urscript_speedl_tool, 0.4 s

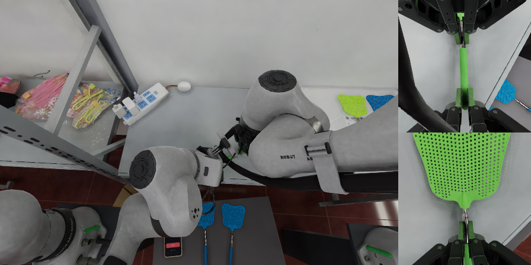R 135 624 216, -2 100 -7, 51 -5 -86, 9. L 46 613 163, 47 85 25, 51 -3 -86, 12. Camera 654, -3 91 42, 100 3 0

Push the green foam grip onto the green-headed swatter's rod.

speedl(in_tool([0.012, -0.002, 0.002, -0.01, -0.01, 0.00]), a=5) # right
rq_move(254) # right
speedl(in_tool([-0.004, 0.000, 0.003, -0.01, 0.01, -0.01]), a=5) # left
rq_move(254) # left
